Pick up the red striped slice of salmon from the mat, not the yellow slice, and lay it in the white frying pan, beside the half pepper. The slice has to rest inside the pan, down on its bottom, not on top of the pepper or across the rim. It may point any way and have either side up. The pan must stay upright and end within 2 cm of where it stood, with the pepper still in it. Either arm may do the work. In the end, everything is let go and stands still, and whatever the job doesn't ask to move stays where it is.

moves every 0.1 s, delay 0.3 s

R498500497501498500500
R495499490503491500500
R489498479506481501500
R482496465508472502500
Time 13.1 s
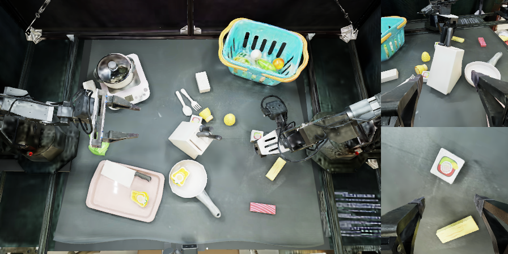C570 R562714311480597516593513534068 L467676314598521497495506400068

R478494452510464503500
R478494441511459505500
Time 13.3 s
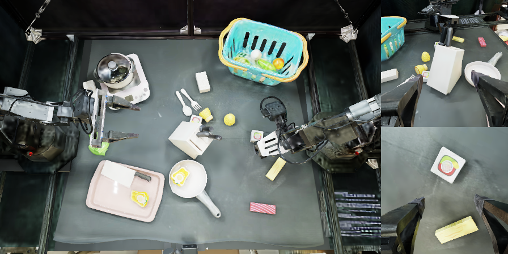C570 R562715309480596517591512539068 L467676314598521497495506400068

R482493433512457507500
R488494428511457507500
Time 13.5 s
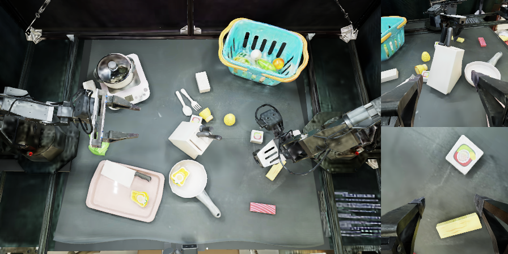C570 R559714303476595518583510555068 L467676314598521497495506400068

R493493427510460508500
R499494433508464507500
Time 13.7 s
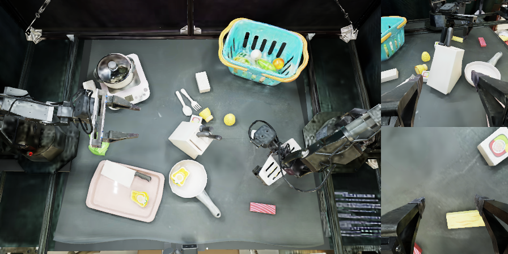C570 R556714294470594518567507574068 L467676314598521497495506400068

R502494445506471507500
R502494462503481505500
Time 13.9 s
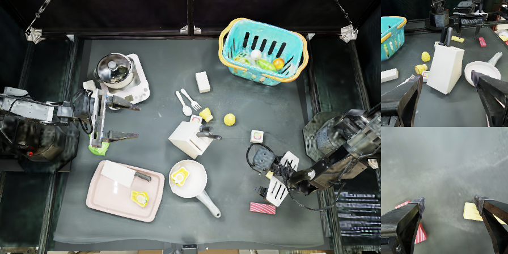C570 R555713281462591516546504589068 L467676314598521497495506400068

R500495479501491503500
R498495489500497502500
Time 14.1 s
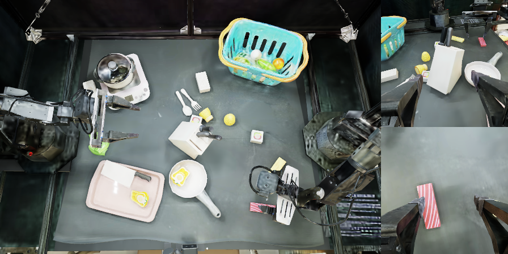C570 R555713271456589512526500596068 L467676314598521497495506400068

R497496493
R497495493
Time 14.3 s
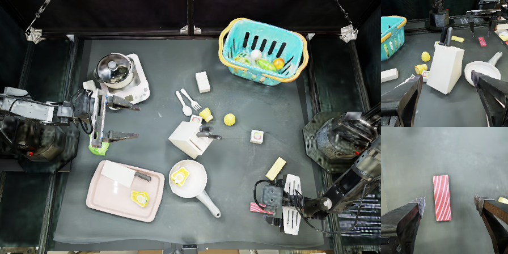C570 R556713266453588509517499599068 L467676314598521497495506400068

R498496494
R498496494
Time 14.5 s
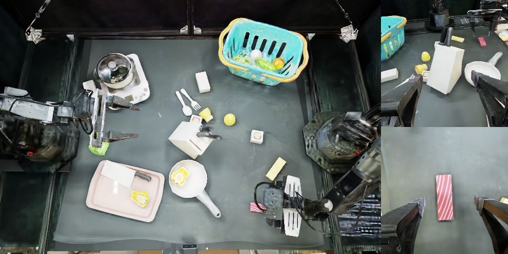C570 R556712265453588509516498599068 L467676314598521497495506400068

R499497495
R499498497
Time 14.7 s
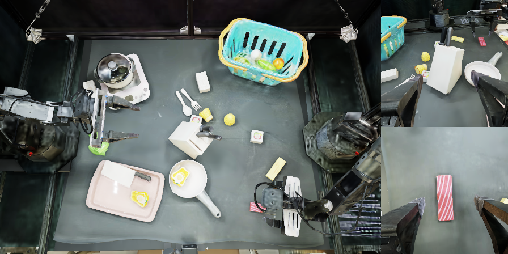C570 R556712265453588509516498599068 L467676314598521497495506400068

R499499498
hold
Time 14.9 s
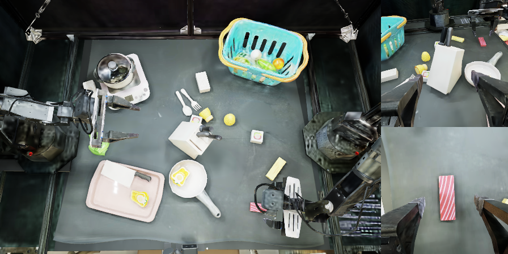C570 R555712264452587508515499599068 L467676314598521497495506400068

hold
hold
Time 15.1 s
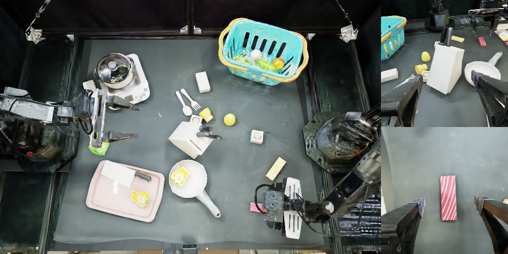C570 R555711263452587508514499599068 L467676314598521497495506400068

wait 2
R502505500500500500472
R504511500500500500472
R505515501500499500484
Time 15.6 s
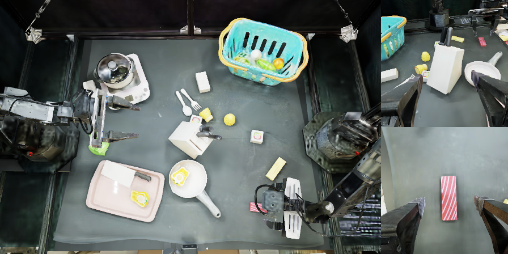C570 R555711263452587508514499599068 L467676314598521497495506400068

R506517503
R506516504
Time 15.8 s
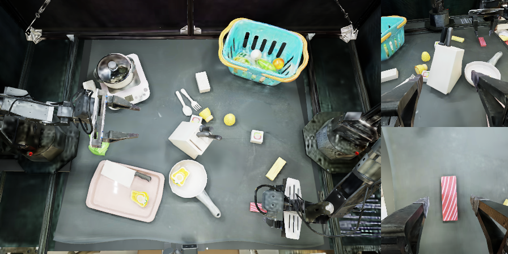C570 R555712263451587508515500599049 L467676314598521497495506400068

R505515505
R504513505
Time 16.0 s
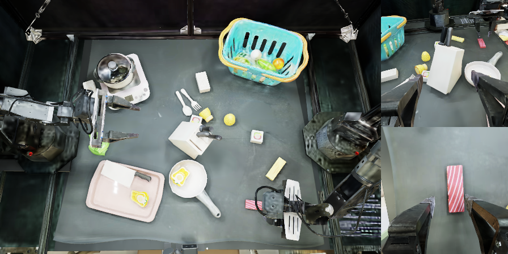C570 R555714262451587507515500599041 L467676314598521497495506400068

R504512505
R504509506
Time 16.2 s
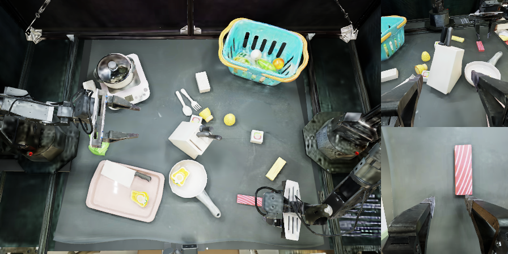C570 R556716262451587507514501599041 L467676314598521497495506400068

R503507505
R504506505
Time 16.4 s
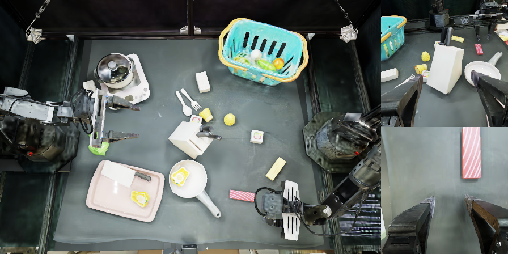C570 R556718262451587507514501599041 L467676314598521497495506400068

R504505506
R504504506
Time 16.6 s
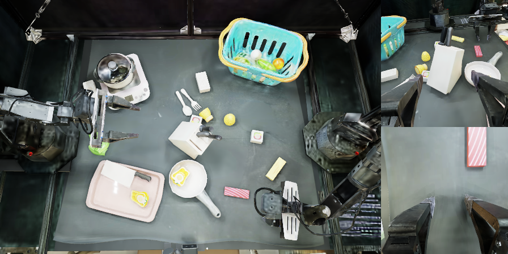C570 R556719262451587506514500599041 L467676314598521497495506400068

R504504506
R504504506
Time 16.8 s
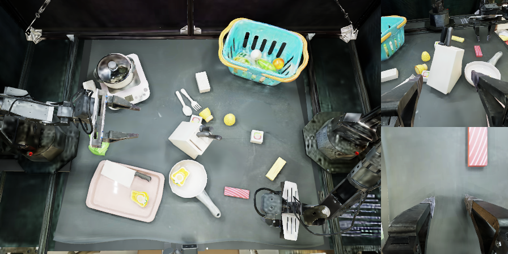C570 R556719262451587506514501599041 L467676314598521497495506400068

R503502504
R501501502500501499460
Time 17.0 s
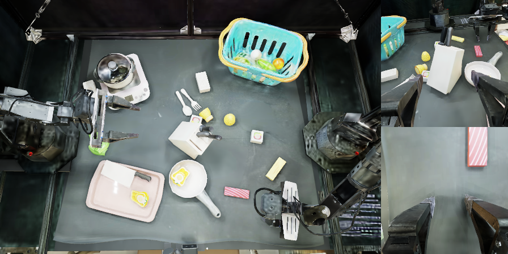C570 R556719262451587507514500599041 L467676314598521497495506400068

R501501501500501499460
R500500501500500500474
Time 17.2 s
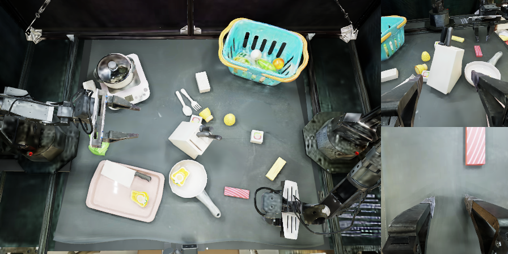C570 R556720263451587507514500599041 L467676314598521497495506400068

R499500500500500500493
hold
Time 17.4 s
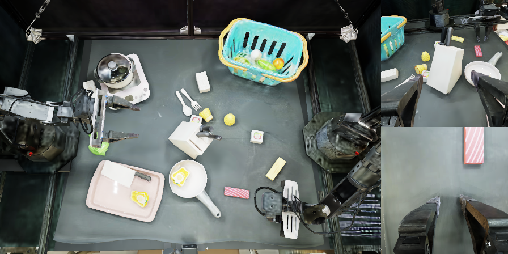C570 R557720263452587507514500599016 L467676314598521497495506400068

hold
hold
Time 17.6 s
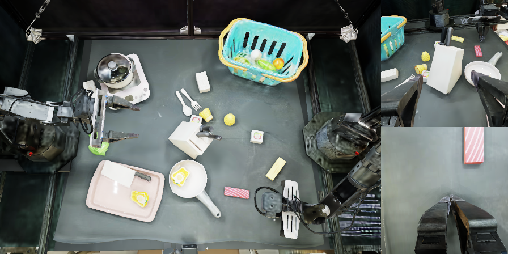C570 R557720263452587507514500599000 L467676314598521497495506400068

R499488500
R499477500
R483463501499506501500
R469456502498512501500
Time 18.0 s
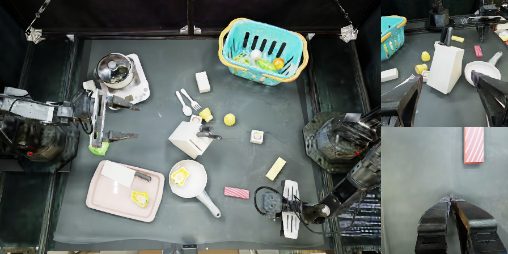C570 R557720263452587508514499599000 L467676314598521497495506400068

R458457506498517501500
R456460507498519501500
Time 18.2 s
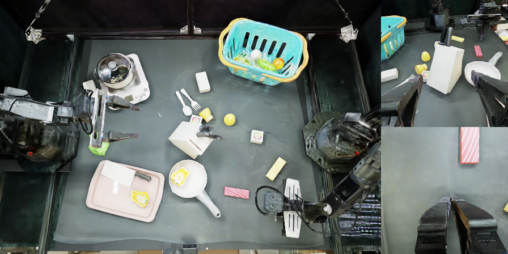C570 R557717264453588509514497599000 L467676314598521497495506400068

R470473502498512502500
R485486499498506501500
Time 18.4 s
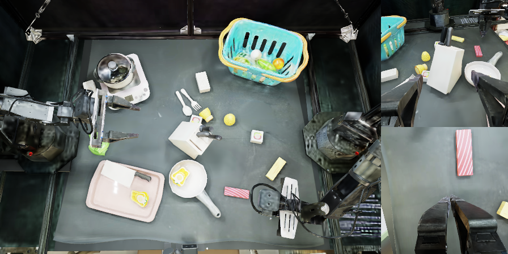C570 R552710265453588513521497598000 L467676314598521497495506400068

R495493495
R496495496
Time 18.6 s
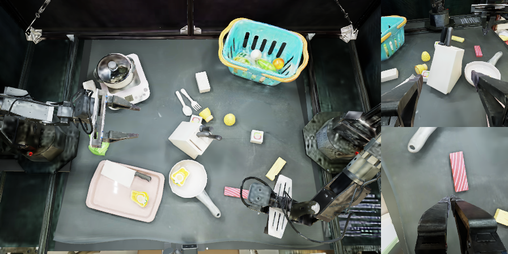C570 R545704267455587517532498595000 L467676314598521497495506400068

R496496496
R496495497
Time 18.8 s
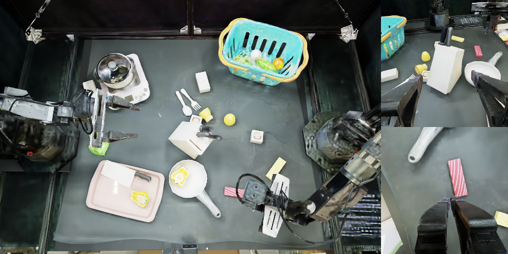C570 R543703267455587518534498594000 L467676314598521497495506400068

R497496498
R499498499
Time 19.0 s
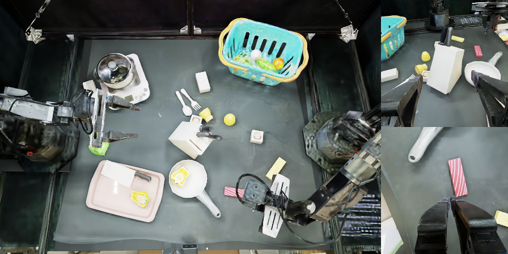C570 R543702267455588518534498594000 L467676314598521497495506400068

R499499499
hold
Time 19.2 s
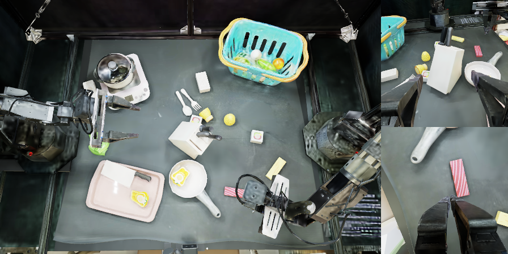C570 R543702266455587517534499594000 L467676314598521497495506400068

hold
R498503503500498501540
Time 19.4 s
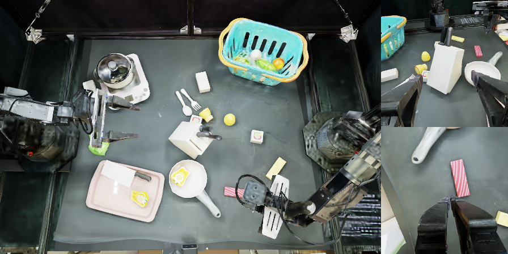C570 R542702266455587517534499594000 L467676314598521497495506400068

R497508507500496500540
R497511510501495500540
R498512511501495500525
R499511510501495500512
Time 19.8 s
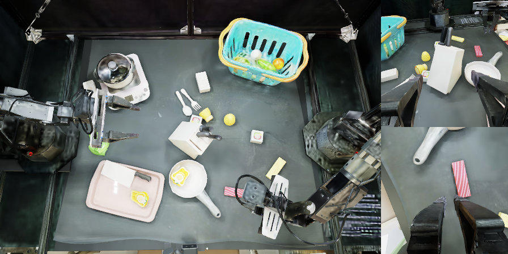C570 R542702266454587516533500594020 L467676314598521497495506400068

R500511510501495499500
R501509509501497499500
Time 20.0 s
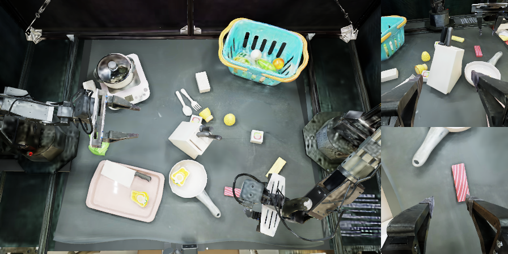C570 R541703267453587515530500595047 L467676314598521497495506400068

R501509508501497499500
R501509508
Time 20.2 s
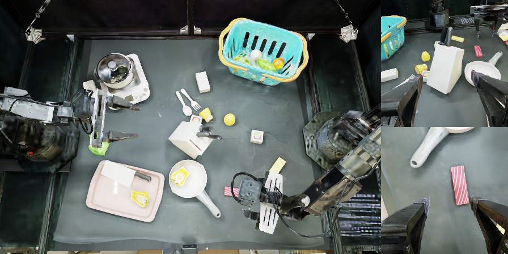C570 R540705268452587514527500596054 L467676314598521497495506400068

R501509508501497500500
R502509508
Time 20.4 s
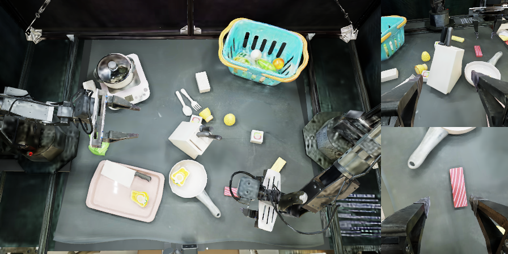C570 R539706270452587513526500597054 L467676314598521497495506400068

R502510508501498499500
R502509506501498499500
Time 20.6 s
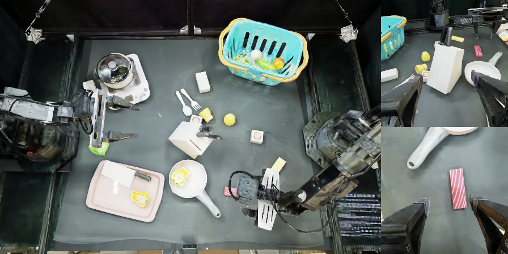C570 R539706270452587512524500597054 L467676314598521497495506400068

R503509507501498498500
R503509507
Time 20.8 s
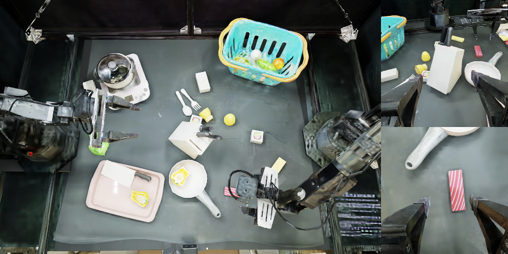C570 R538707271451586511523500597054 L467676314598521497495506400068

R503509507501498499500
R504509506
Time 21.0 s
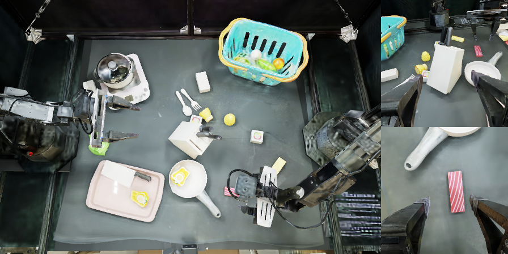C570 R538708271451586511522500598054 L467676314598521497495506400068

R503508505501498499500
R504509506
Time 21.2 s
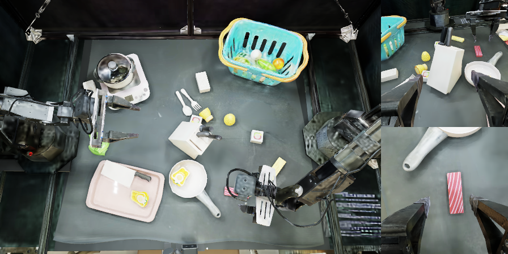C570 R538708272451586510521500598054 L467676314598521497495506400068

R503508507501498498500
R503509507
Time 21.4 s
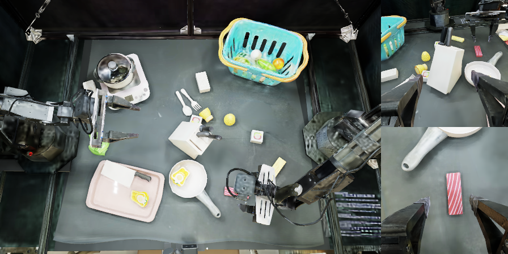C570 R537709272450586510519500598054 L467676314598521497495506400068

R503509506501498498500
R504509506
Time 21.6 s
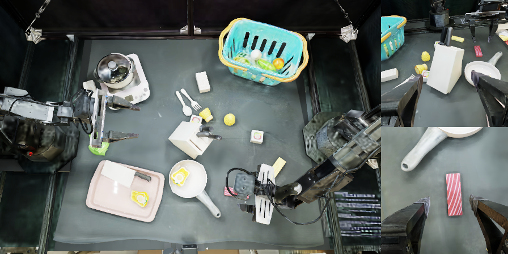C570 R537709273450586509519500598054 L467676314598521497495506400068

R504508505
R505508504
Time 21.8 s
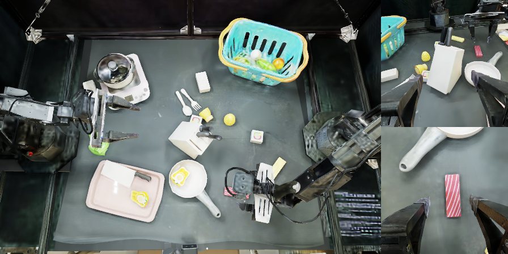C570 R537710273450586509517500598054 L467676314598521497495506400068

R505506504
R505506504
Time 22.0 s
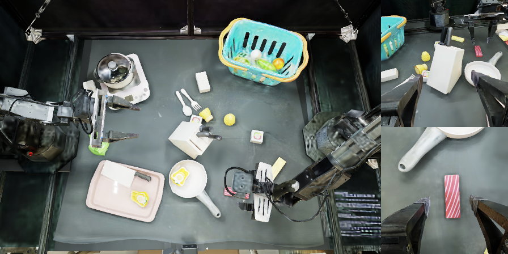C570 R537710274450586508517500599054 L467676314598521497495506400068

R505506504
R505506504
